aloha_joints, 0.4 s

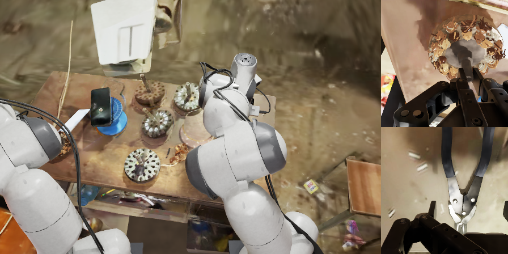R joints 52 34 -49 -118 36 135 -11, 583 -212 81, 0 1 -100, 17 99 1, 88. L joints 21 33 21 -105 -32 111 152, 477 551 80, -3 -46 -89, 100 -8 0, 15. Camera -34 -38 1170, 45 1 -89, -2 -100 -2
[0.367, 0.567, 0.360, -1.827, -0.552, 1.931, 2.650, 0.18, 0.904, 0.589, -0.853, -2.055, 0.628, 2.365, -0.187, 1.00]

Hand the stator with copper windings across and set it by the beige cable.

[0.368, 0.574, 0.360, -1.824, -0.543, 1.926, 2.658, 0.06, 0.902, 0.604, -0.848, -2.037, 0.619, 2.361, -0.179, 1.00]
